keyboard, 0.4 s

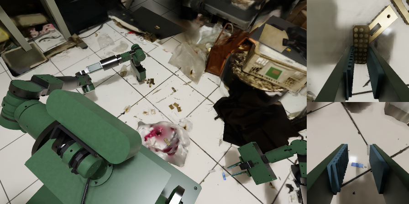R 367 836 145, -55 82 -14, -25 0 97, 28. L -100 962 788, 0 100 1, 47 1 -88, 16. Camera 974, 0 85 53, 100 0 0

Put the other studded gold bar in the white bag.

L> d1 r12 s2 x4
